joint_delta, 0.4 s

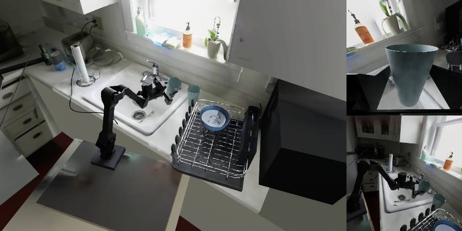R joints -20 111 53 57 20 22, 473 -232 167, 77 -64 -3, -60 -71 -36, 76. Camera -546 -543 1000, 67 20 -71, 29 -96 0

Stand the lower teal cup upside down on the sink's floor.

R603431522442492743495
